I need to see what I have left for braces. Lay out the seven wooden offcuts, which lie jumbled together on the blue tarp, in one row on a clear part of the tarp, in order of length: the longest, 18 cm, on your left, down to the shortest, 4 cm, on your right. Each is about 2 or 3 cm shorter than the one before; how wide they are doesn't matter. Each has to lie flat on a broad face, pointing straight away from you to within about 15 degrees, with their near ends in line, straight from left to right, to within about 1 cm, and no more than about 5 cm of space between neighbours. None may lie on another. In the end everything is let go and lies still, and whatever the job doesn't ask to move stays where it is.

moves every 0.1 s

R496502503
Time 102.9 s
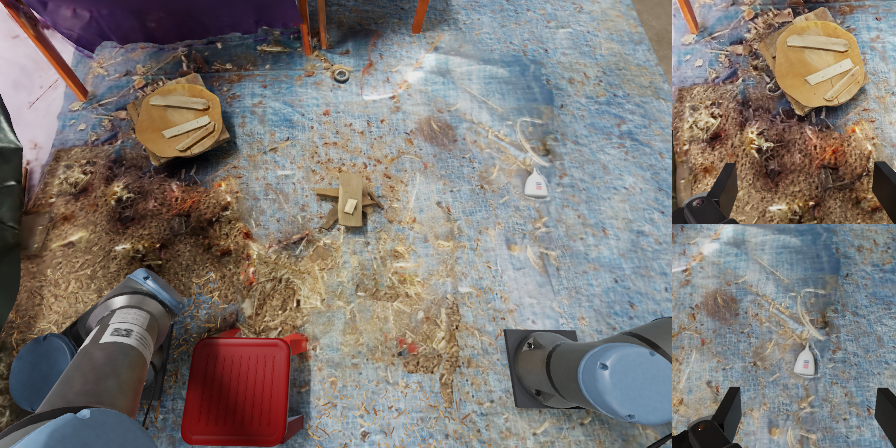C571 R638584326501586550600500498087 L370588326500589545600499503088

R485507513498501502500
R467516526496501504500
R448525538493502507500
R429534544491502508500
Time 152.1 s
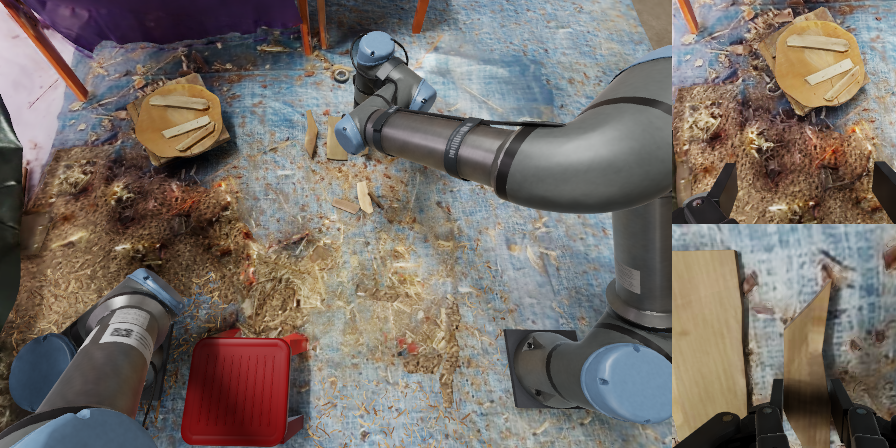C571 R523697386499600499600501494033 L370588326500589545600499503088

hold
R500505500500500501490
R500510500499500502490
R500512500
R500510499
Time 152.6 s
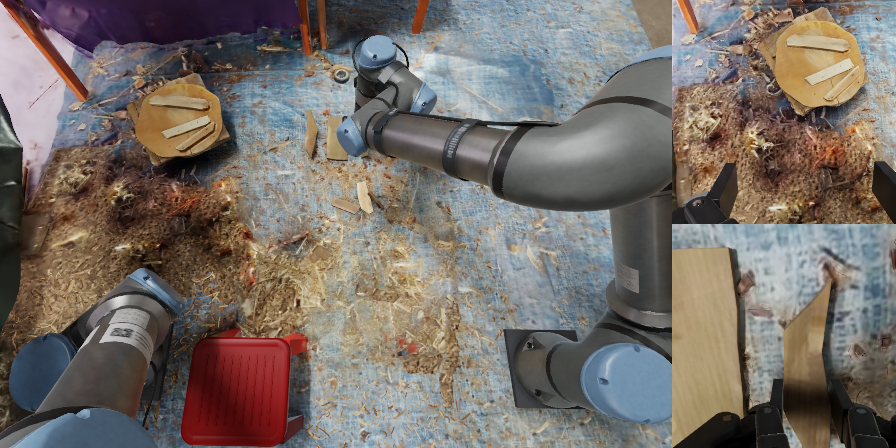C571 R523700386498600498600502494033 L370588326500589545600499503088

R499508500
R499507499
R499505500
R499502500500500500514
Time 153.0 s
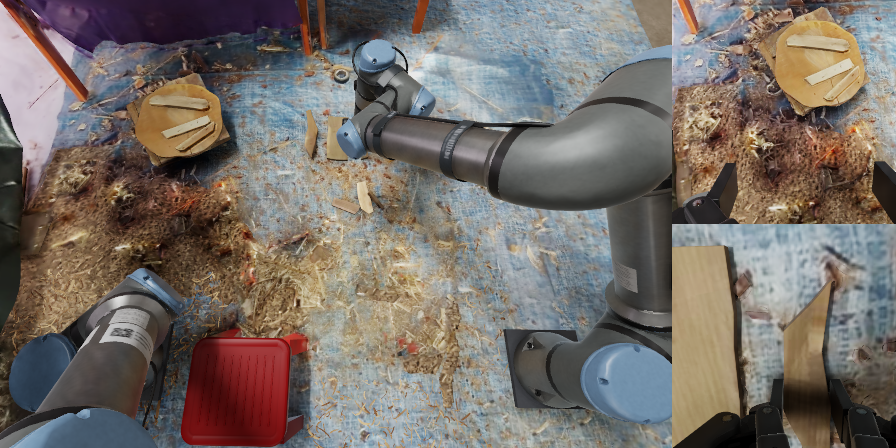C571 R523702386498600498600502494033 L370588326500589545600499503088

R499501500500500500511
R499500500500500500511
R499500500500500500506
R499495500
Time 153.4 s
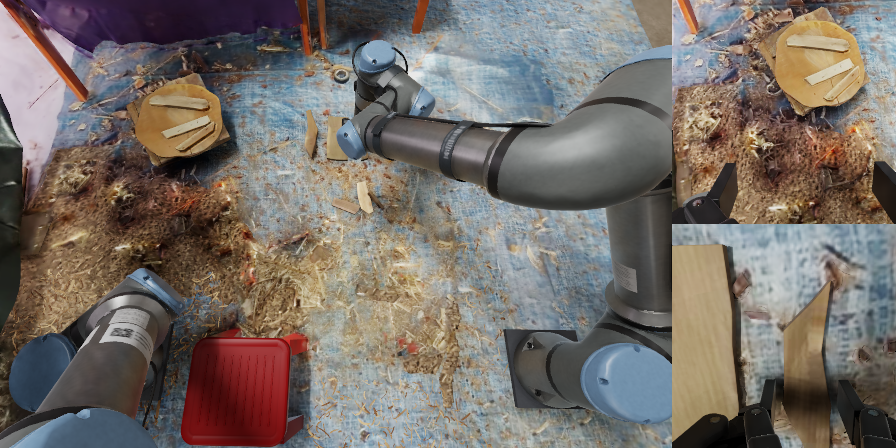C571 R523703386498600498600502494044 L370588326500589545600499503088

R499489500
R499484500
R499480501
R499485501
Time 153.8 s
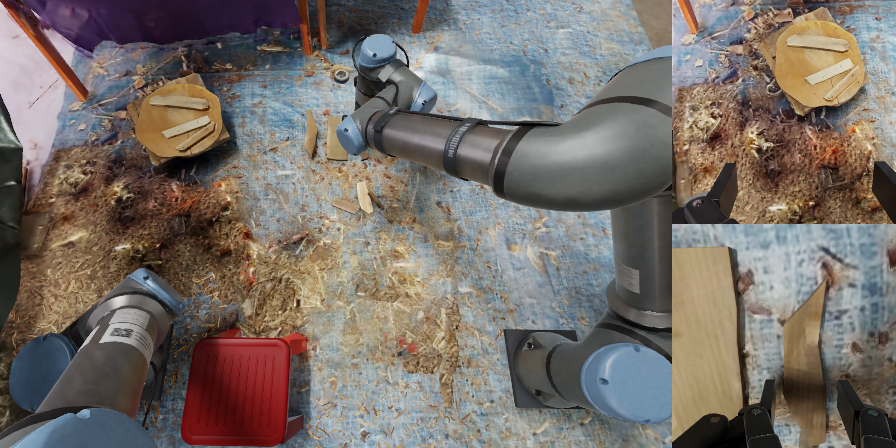C571 R523699385498600498600502494044 L370588326500589545600499503088

R499485500500500501536
R499485501500500501536
R499487500500500501534
R499493501501500500522
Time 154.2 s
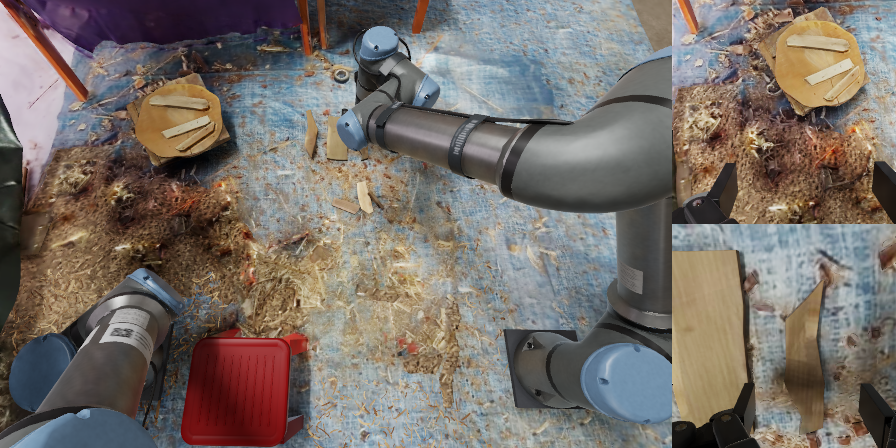C571 R523695386497600498600502494075 L370588326500589545600499503088

R499497500501500500509
R499497500
R499497500
R499497500
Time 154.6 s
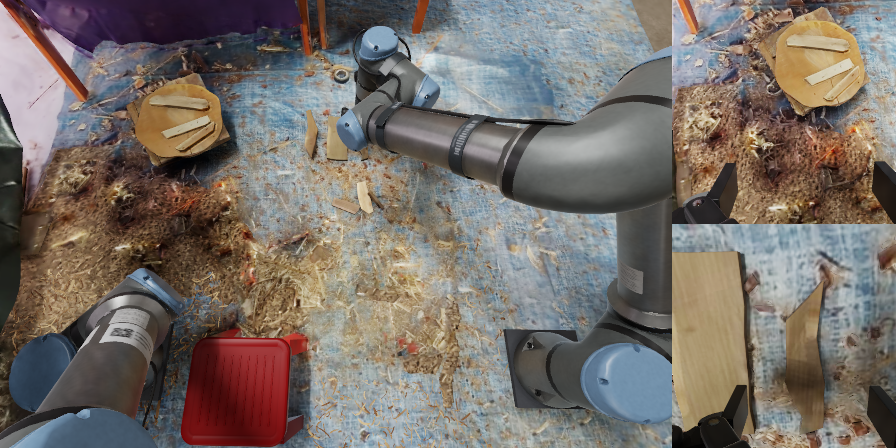C571 R523695386498600498600502494079 L370588326500589545600499503088

hold
hold
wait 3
R500500498500501500500
R499501493500504499500
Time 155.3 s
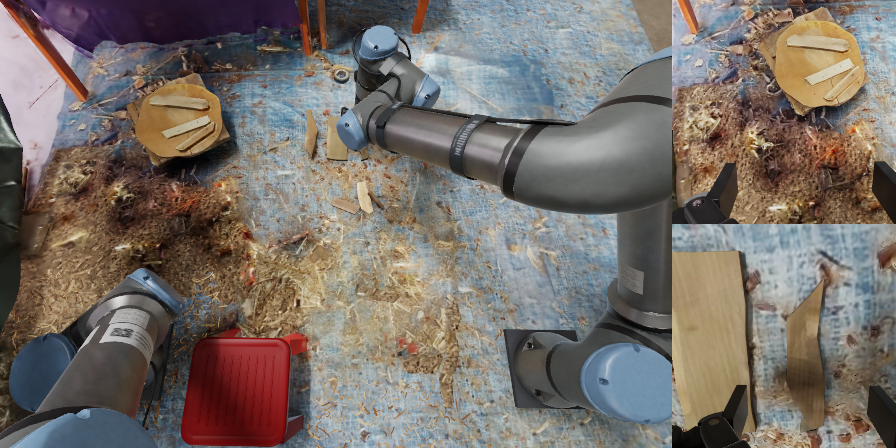C571 R523694385498600498600502493079 L370588326500589545600499503088

R498501486501507497500
R497501478502510496500
R496501472503513495500
R496501466505516495500
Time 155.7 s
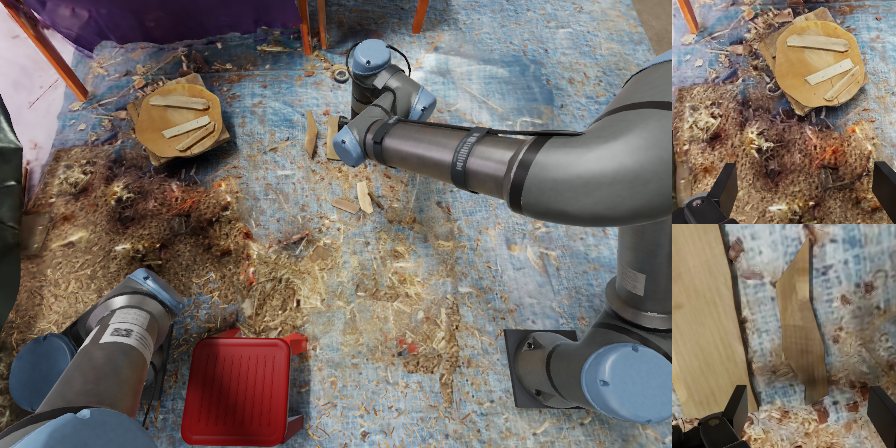C571 R522695377503600501598498480079 L370588326500589545600499503088

R497501462506518494500
R500500459507519494500
R502500458508520495500
R504499457509521495500
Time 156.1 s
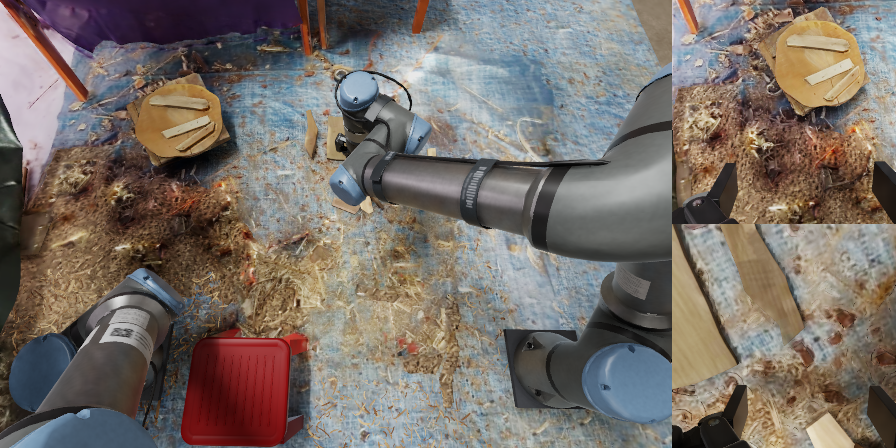C571 R522695361511599508590494456079 L370588326500589545600499503088

R506499458510521496500
R508499460511520497500
R510499463511519498500
R511498466511517499500
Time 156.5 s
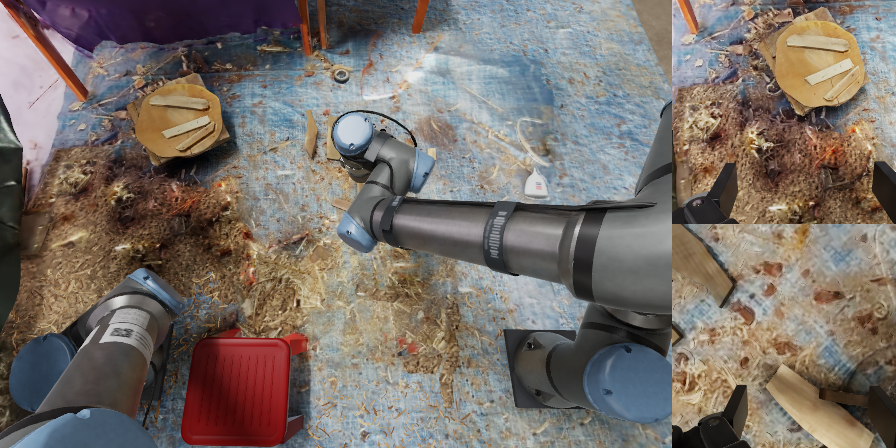C571 R525694347518597518575498434079 L370588326500589545600499503088

R511498471510516500500
R510498475510514501500
R509498480508511501500
R507499485507508501500
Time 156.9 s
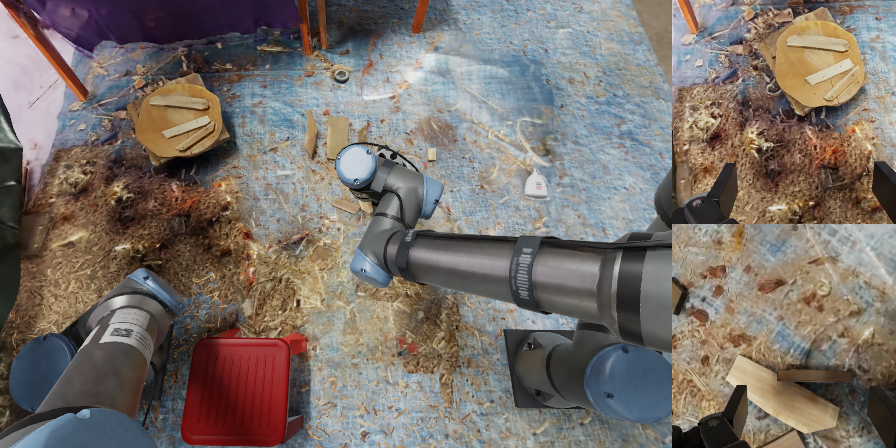C571 R529694338521594526563507423079 L370588326500589545600499503088

R504499492504505500500
R501500497502502500500
hold
hold
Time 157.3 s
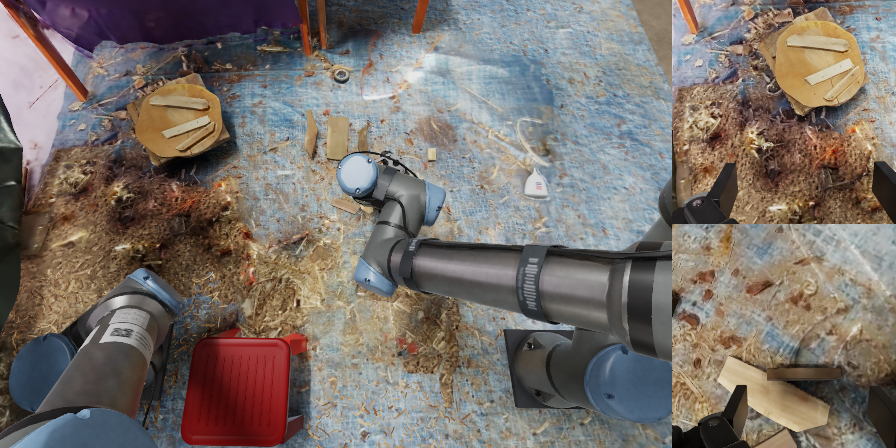C571 R530694336522594527561509421079 L370588326500589545600499503088

hold
hold
R502507503501500501500
R505521507503499503500
R508527508503499503500
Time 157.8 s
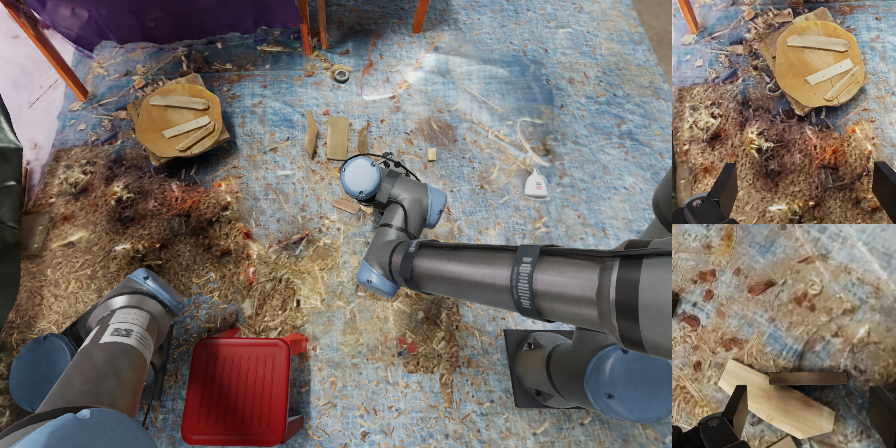C571 R530697338519594530561512422079 L370588326500589545600499503088

R506519505
R503507501
R501502500
R501502500
R501502500
hold
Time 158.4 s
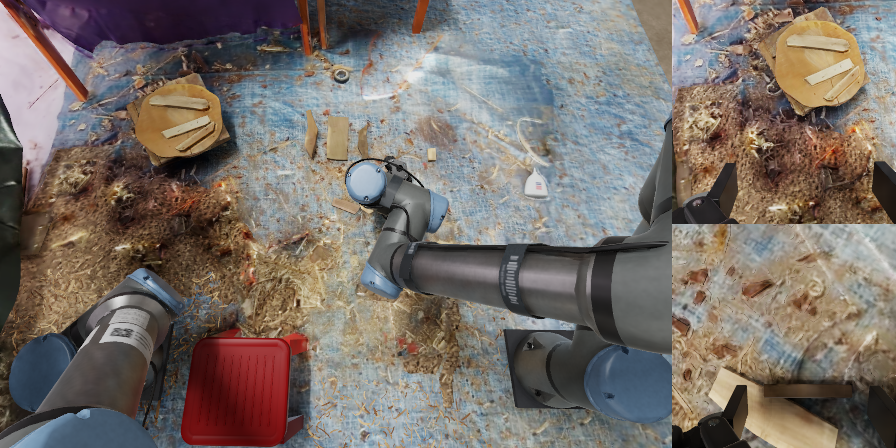C571 R531700338518593530562513422079 L370588326500589545600499503088

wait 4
R500501501
R501502501
R501503501
R500502501
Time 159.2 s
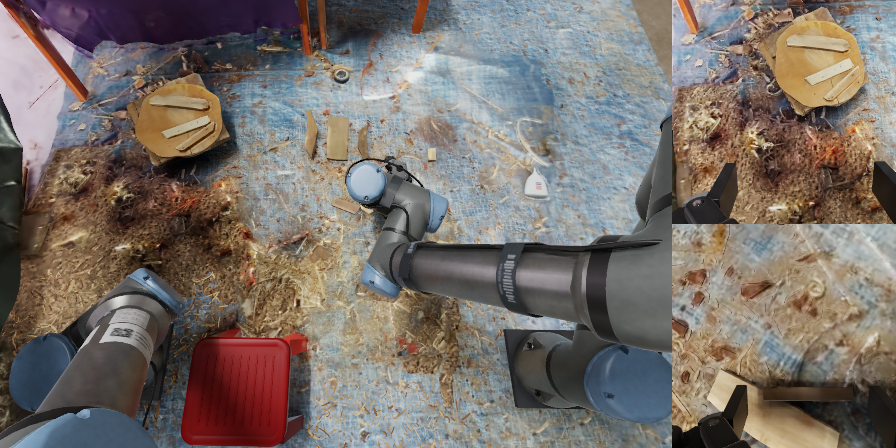C571 R531701339518593530561513422079 L370588326500589545600499503088

R500502500500500500460
R500501500500500500460
R500500500500500500460
R501500500500500499460
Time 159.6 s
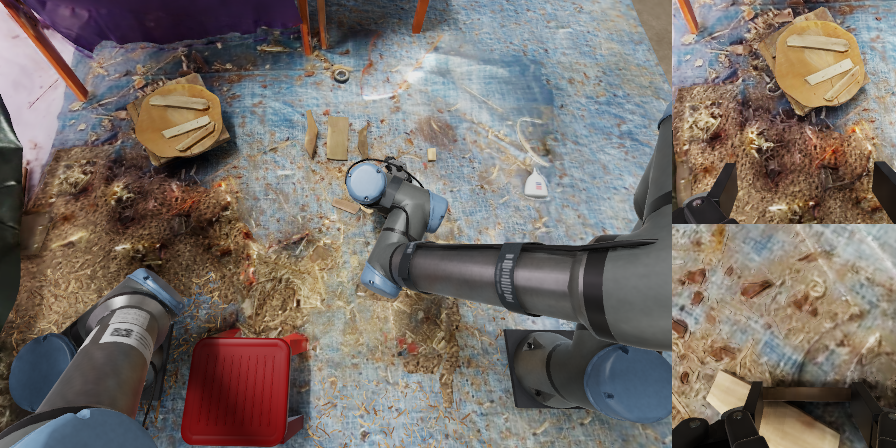C571 R531702339519593530561513422060 L370588326500589545600499503088

R501500500500500499460
R500500500500500500460
R499498500500500500460
R499496499
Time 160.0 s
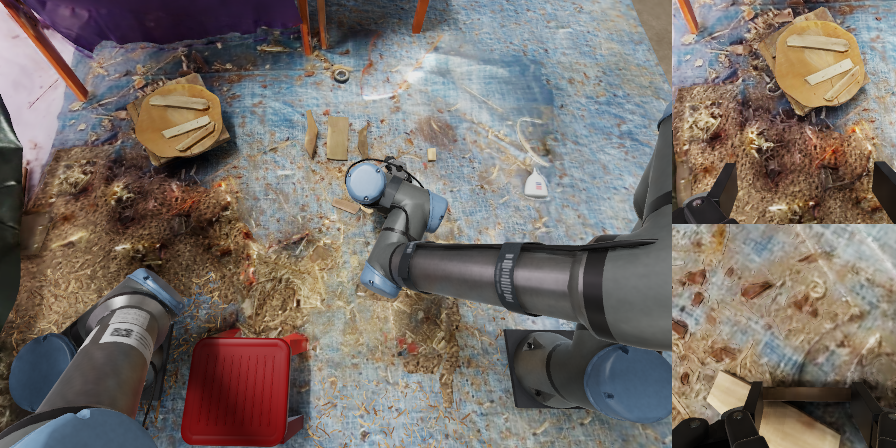C571 R532702339519593530561513422060 L370588326500589545600499503088

R500491499
R499485500
R499481501
R499481501
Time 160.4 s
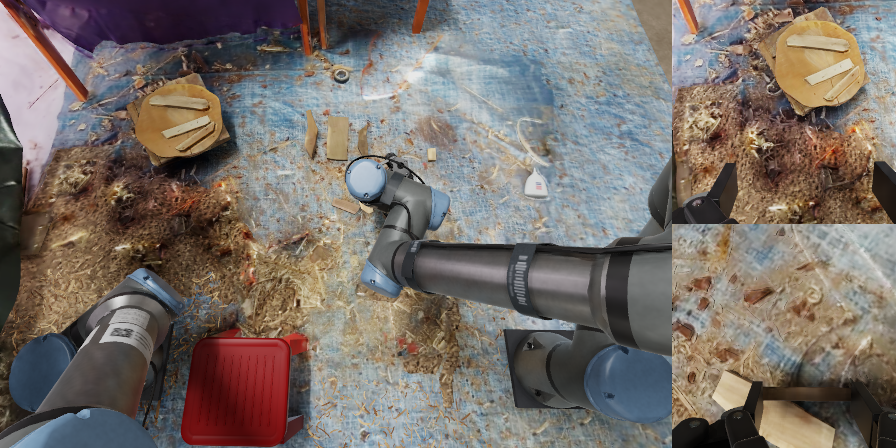C571 R532697339520593530561512422060 L370588326500589545600499503088

R499482501
R499483500
R499482500
R499481501
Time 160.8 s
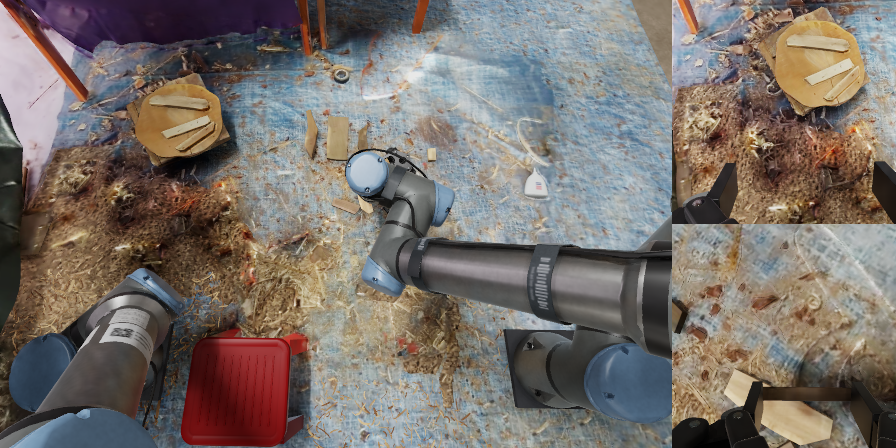C571 R532691339520593530561512422060 L370588326500589545600499503088

R499481501
R499483501
R500489500
R499494500
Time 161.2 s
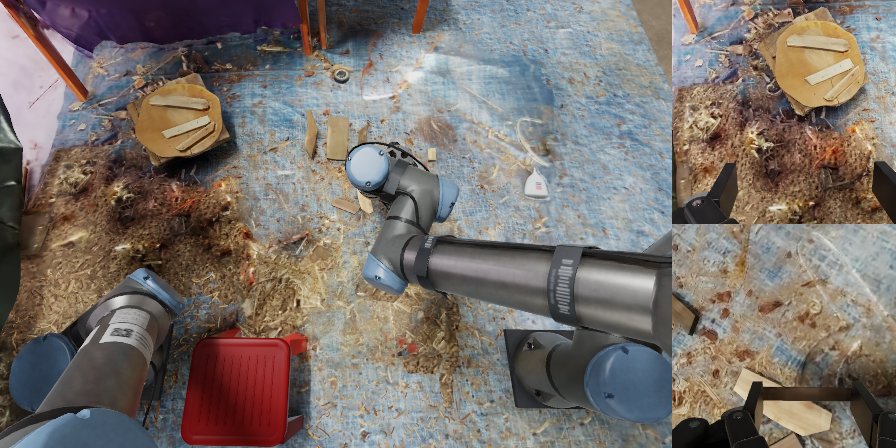C571 R532687339519593530561512422060 L370588326500589545600499503088

R500497500
R500498500
R500498501
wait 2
R501501502499501501490
R504506505496504504490
R508513510492508508490
R512520516488512512490
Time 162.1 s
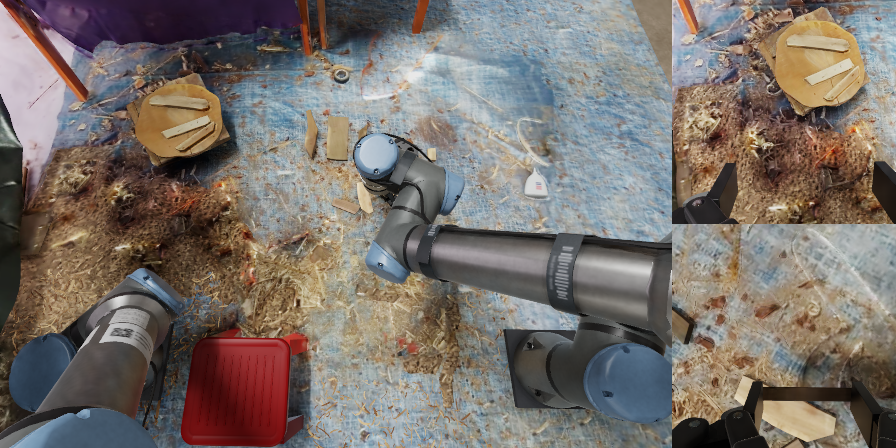C571 R533689341515596523555511418060 L370588326500589545600499503088

R514523522486515516490
R517523527484517520490
R519519533484518524490
R522514538485518527490
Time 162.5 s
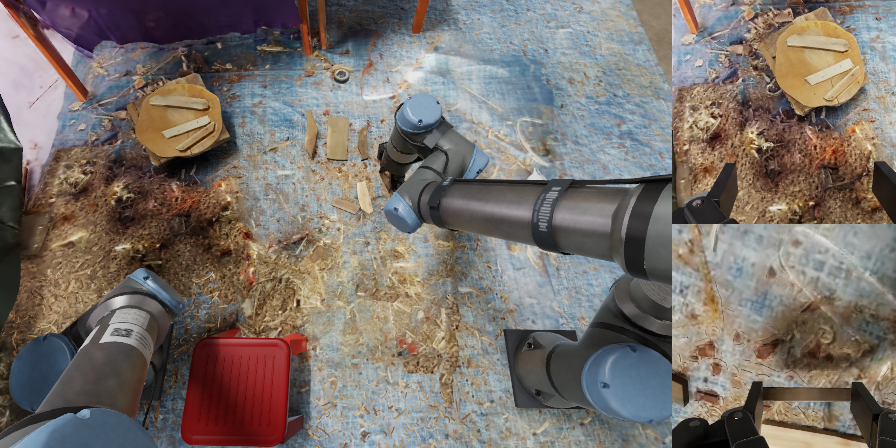C571 R540696352491600503534506406060 L370588326500589545600499503088

R525508542487518528490
R529502543489517529490
R533495544491516528490
R536490541494514527490
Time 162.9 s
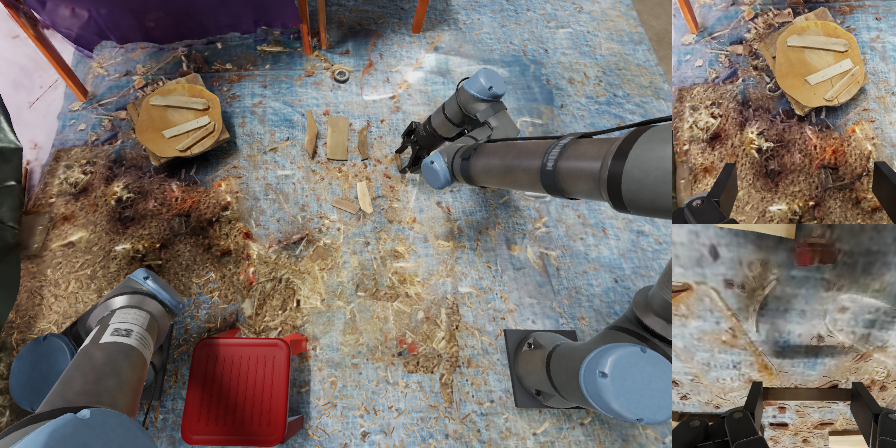C571 R550696367456590496512501401060 L370588326500589545600499503088

R537488538496512524490
R535488530498509521490
R528490523499507515490
R519493513500504509490
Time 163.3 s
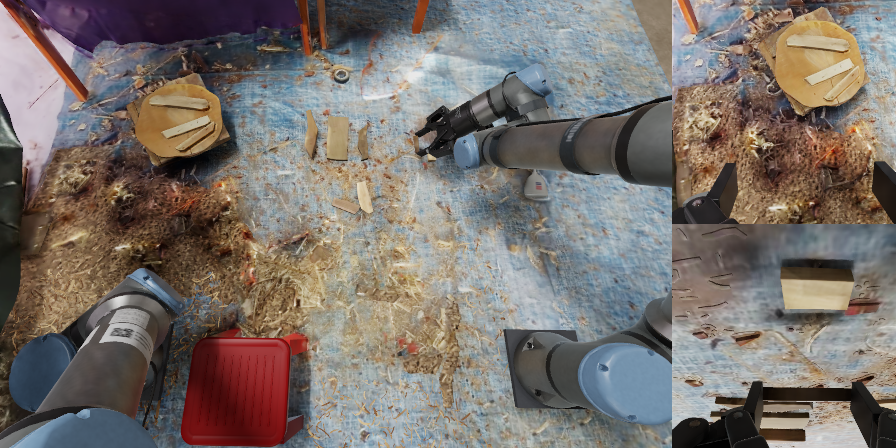C571 R562691378436577500500500400060 L370588326500589545600499503088

R508498506500502504490
R502501501
hold
hold
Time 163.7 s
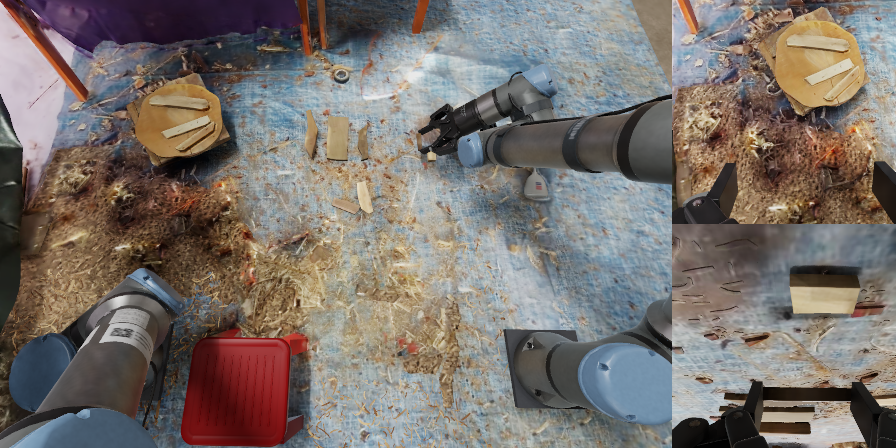C571 R563691379434575500499500400060 L370588326500589545600499503088

hold
hold
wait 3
R502505500501502498490
R504511500502505496490
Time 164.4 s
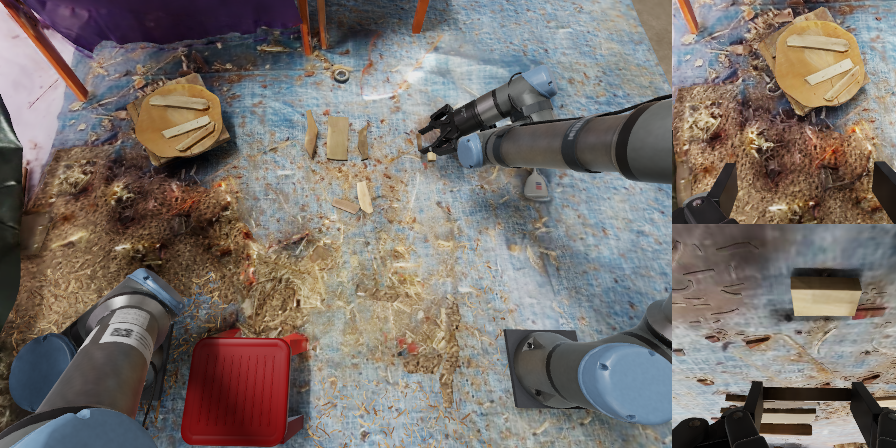C571 R563692379435576502498501400060 L370588326500589545600499503088

R505514499503505494490
R505515499502505494490
R505515499502505495490
R505514500502505495490
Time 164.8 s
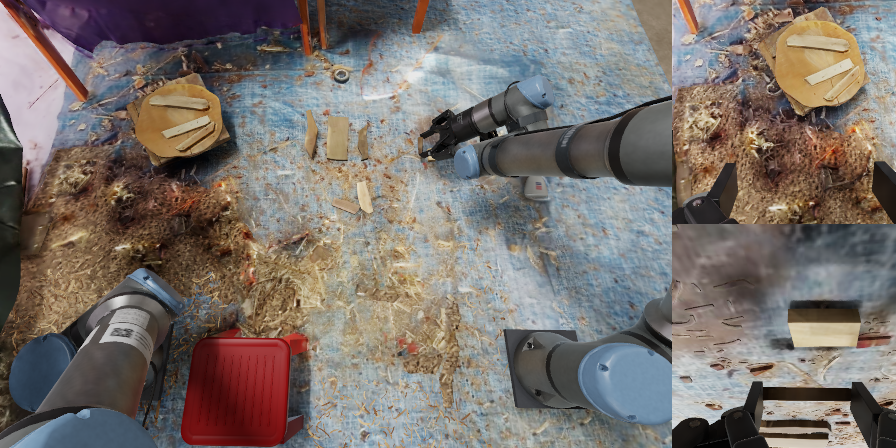C571 R565697379440580509491504400060 L370588326500589545600499503088

R503512499502503497490
R501510499
R500508498
R499506498
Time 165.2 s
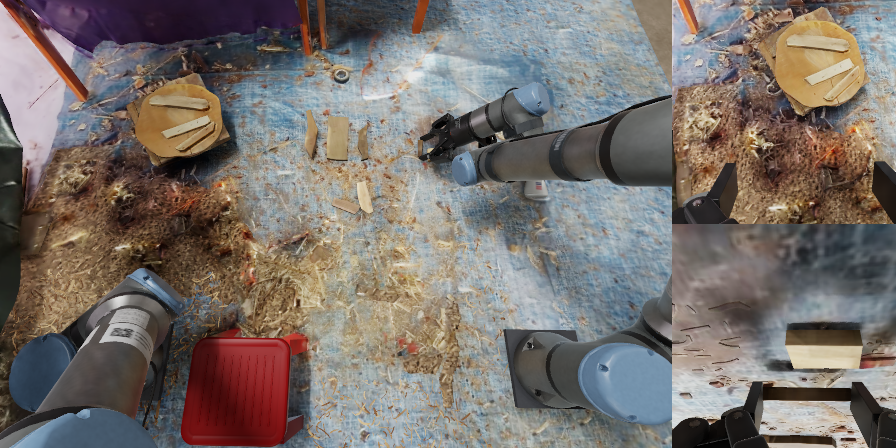C571 R566700379442581511489506401060 L370588326500589545600499503088

R499503499499500500514
R500502499499500500511
R500501499499500500511
R500501499500500500506
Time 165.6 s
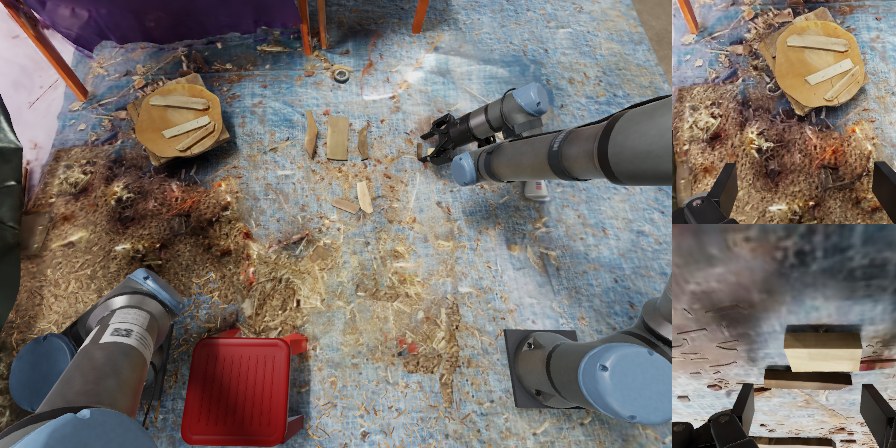C571 R566700379442581511489505401071 L370588326500589545600499503088

R500496499
R500491499
R500485499
R500483500
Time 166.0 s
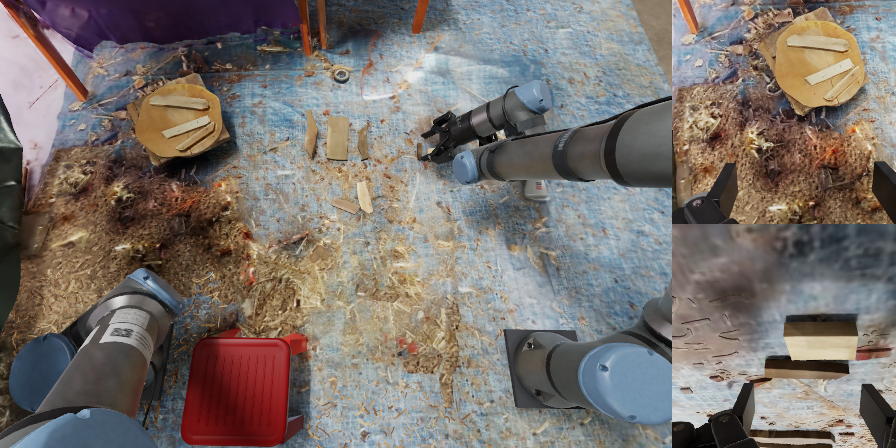C571 R566697379442581510489505401071 L370588326500589545600499503088

R500487500
R500487500500500500480
R500486500500500500480
R500488500500500500481
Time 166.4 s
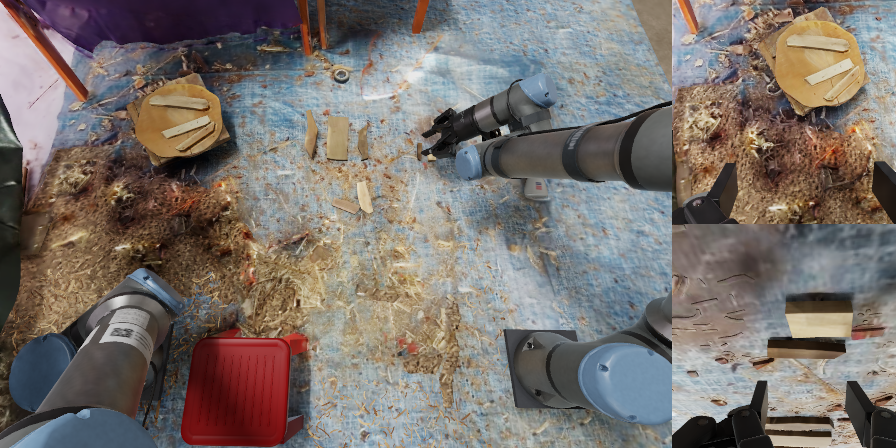C571 R566693379442581510489505401053 L370588326500589545600499503088

R500494500
hold
hold
hold
hold
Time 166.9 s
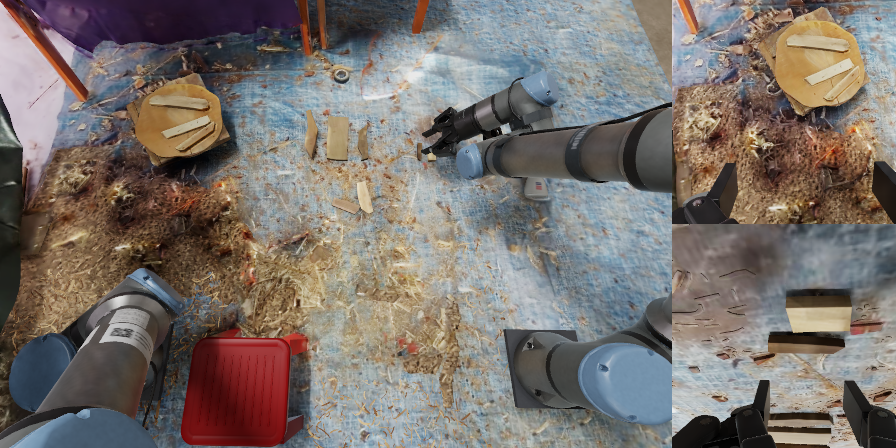C571 R566692379442581510489505401051 L370588326500589545600499503088

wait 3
R498501499501499499500
R494502497502495497500
R487503495504490495500
R481504492506484493500
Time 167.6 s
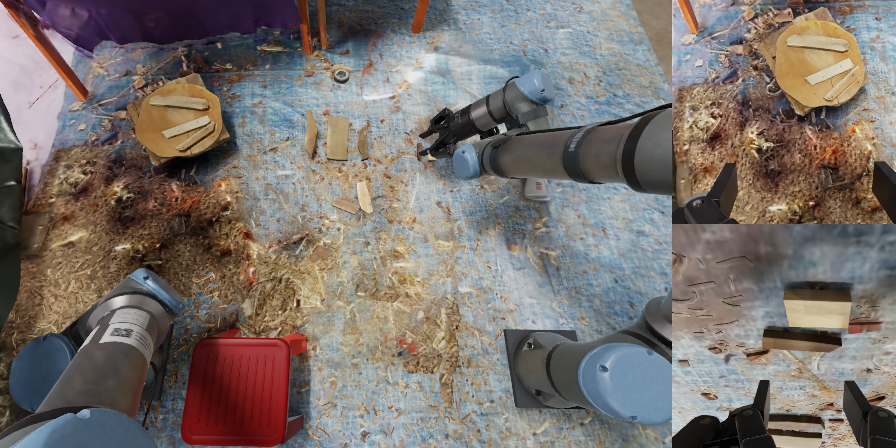C571 R563693378445583508497508400051 L370588326500589545600499503088

R474505489508480491500
R470506485510475490500
R467506482511472489500
R466506479511468488500
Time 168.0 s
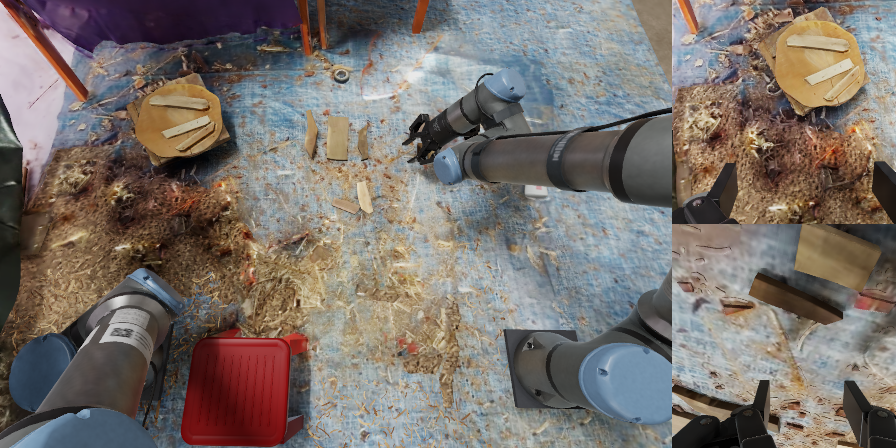C571 R553695372454589502530518407051 L370588326500589545600499503088

R464505477511465487500
R464504475511462486500
R464502473511460486500
R466501472511459487500
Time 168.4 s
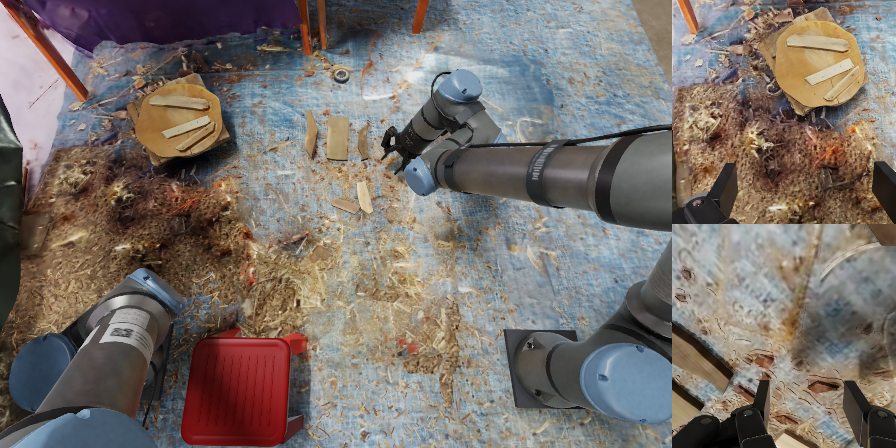C571 R541697363468595497568521430051 L370588326500589545600499503088

R468499471510459488500
R471498472509460488500
R473497473508462488500
R476496475506464489500
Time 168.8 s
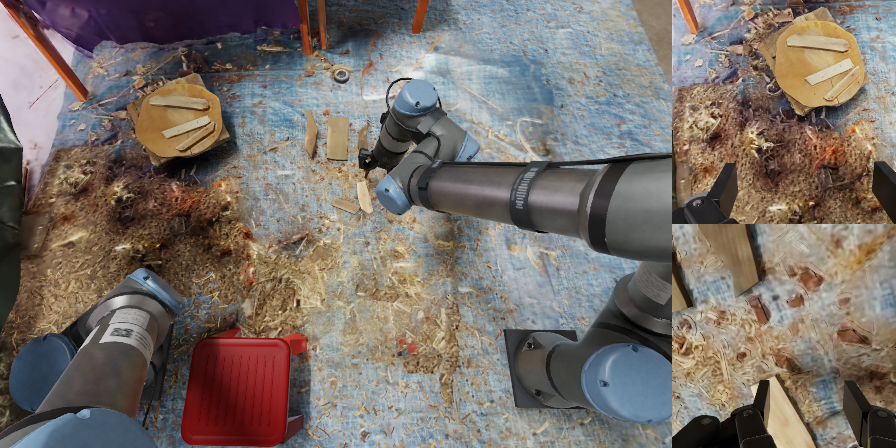C571 R531696353485599496596513475051 L370588326500589545600499503088

R479495477505467491500
R482494480504471492500
R486495484504476493500
R490496488503482495500
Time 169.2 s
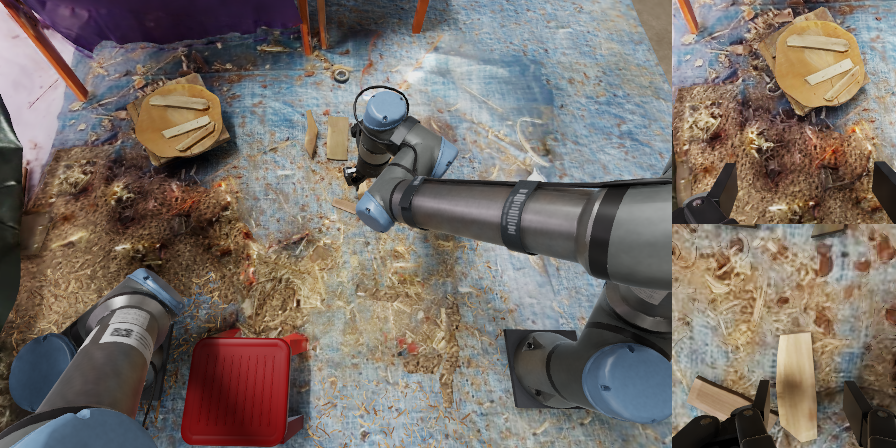C571 R524695344498600499599502516051 L370588326500589545600499503088

R494498493502489497500
R497499497500496499500
hold
hold
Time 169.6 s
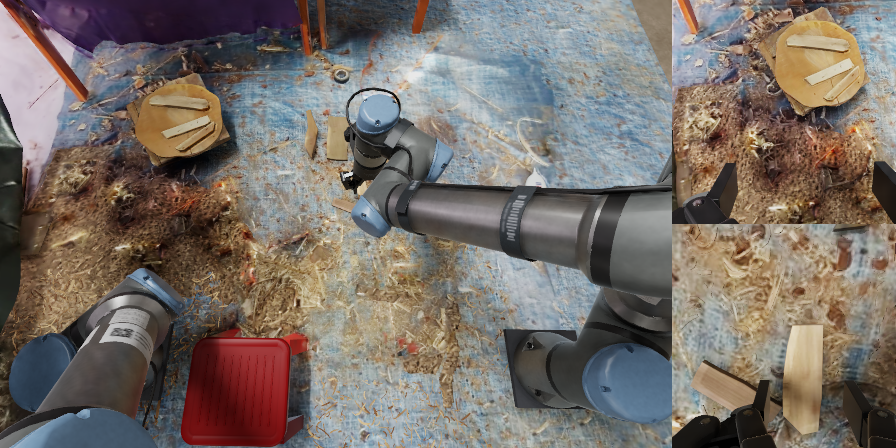C571 R522694343500600500597500522051 L370588326500589545600499503088

hold
hold
R500509501
R499524501
R499531500
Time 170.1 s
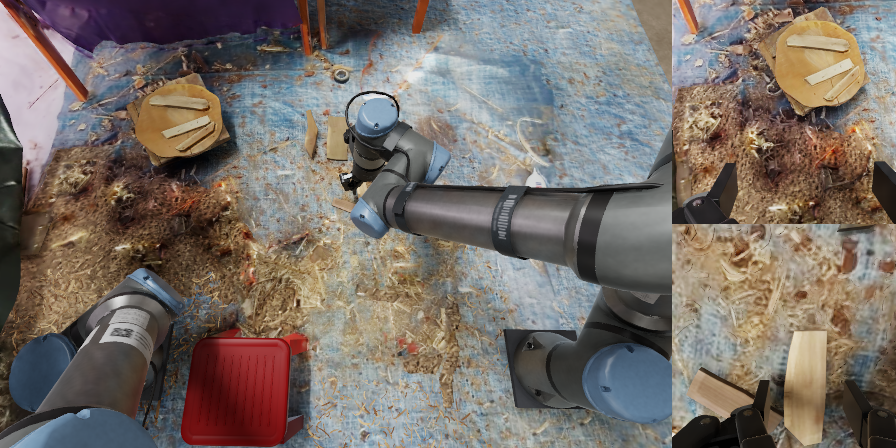C571 R522698344500600500597500522051 L370588326500589545600499503088

R501521499
R501508499
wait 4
R501502499
R501503499
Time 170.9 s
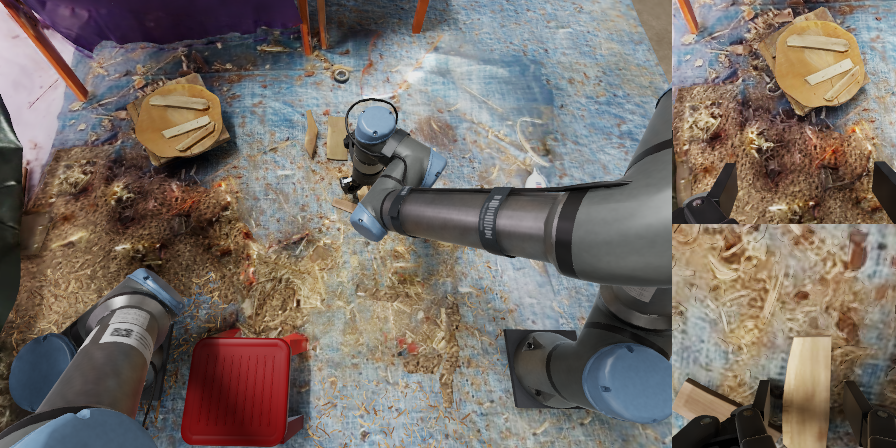C571 R522702343500600500597500522051 L370588326500589545600499503088

R500504499
R500503500
R500502500500500500460
R500501500500500500460
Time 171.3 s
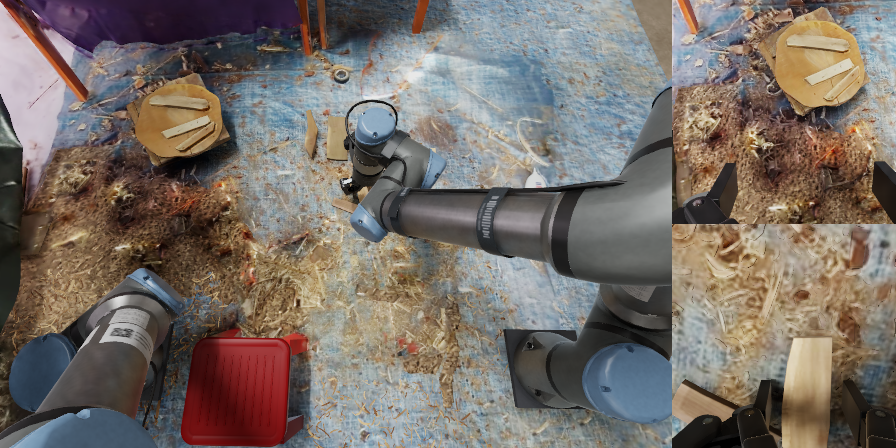C571 R522703343500600500597500522042 L370588326500589545600499503088

R500501500500500500460
R500500500500500500466
R500499499500500500467
R500498500500500500467
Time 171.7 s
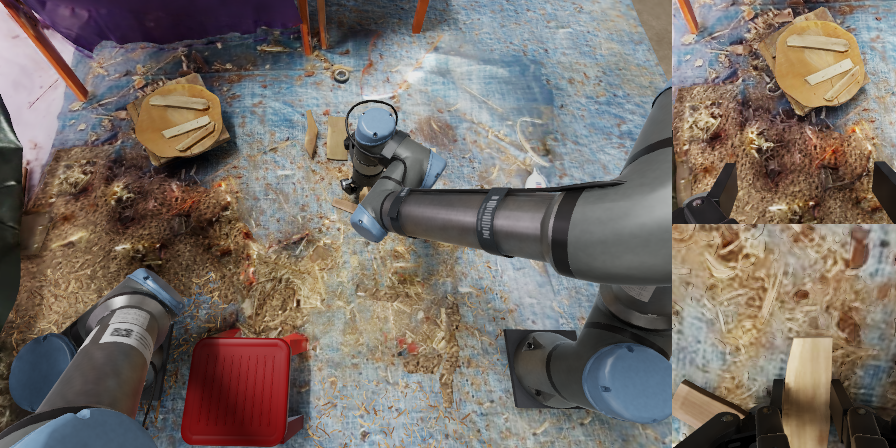C571 R522703343500600500597500522033 L370588326500589545600499503088

R500496500500500500467
R500495500
R499489500
R499484501
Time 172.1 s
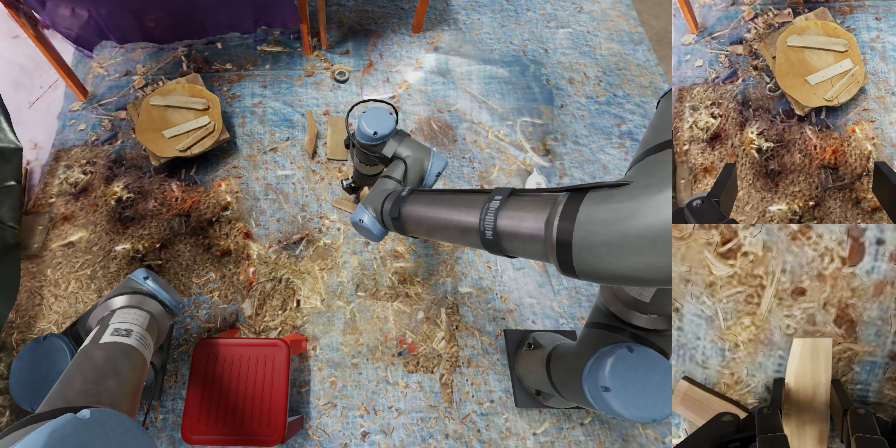C571 R523702343500600499597500522033 L370588326500589545600499503088

R498480501
R498481501
R499483501
R499489501
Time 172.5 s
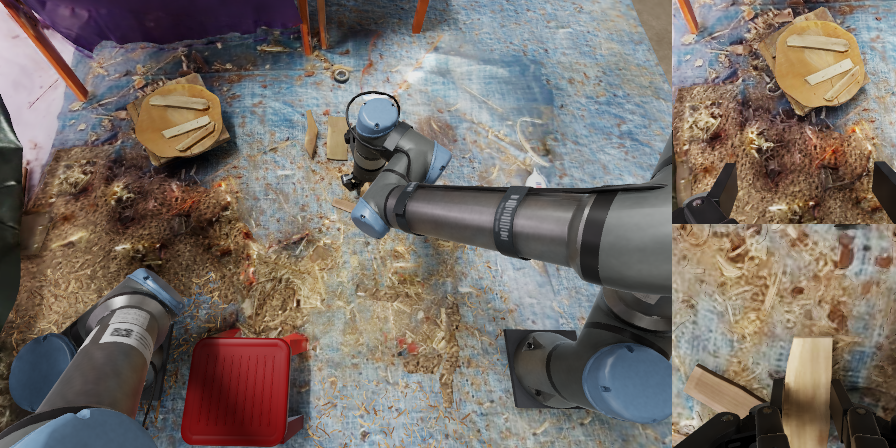C571 R523696343500600499597500522033 L370588326500589545600499503088

R499494501
R498497501
R499497501
R499498500
